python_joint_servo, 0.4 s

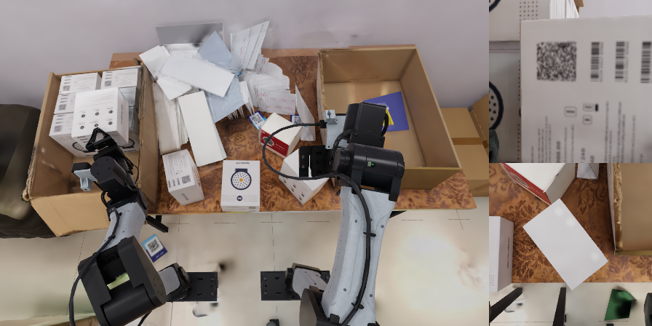R joints -12 77 98 -85 -6 -11, 272 -212 314, 45 1 -89, 1 -100 0, 98. L joints 27 83 35 38 -4 -89, 383 378 211, 84 51 -16, 16 5 99, 98. Camera 15 -30 881, 41 1 -91, -1 -100 -1
right.servo_j([-0.215, 1.347, 1.716, -1.481, -0.103, -0.200])
right.gripper.move(0.098)
left.servo_j([0.465, 1.442, 0.618, 0.664, -0.075, -1.548])
left.gripper.move(0.098)

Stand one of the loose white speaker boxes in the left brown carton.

left.servo_j([0.466, 1.564, 0.731, 0.669, -0.059, -1.530])
